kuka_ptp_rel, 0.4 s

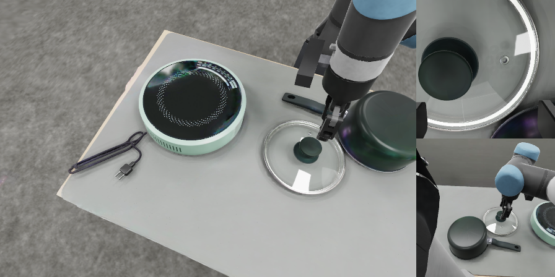R joints -179 -95 128 -120 -82 -294, 374 172 126, -6 14 -99, -91 -41 0, 76. Camera 740 207 562, -31 -34 -89, -75 66 0

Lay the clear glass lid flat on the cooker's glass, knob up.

PTP_REL {A1 4.30, A2 3.68, A3 -2.82, A4 -3.31, A5 -5.70, A6 4.36}
GRIP(76.4)
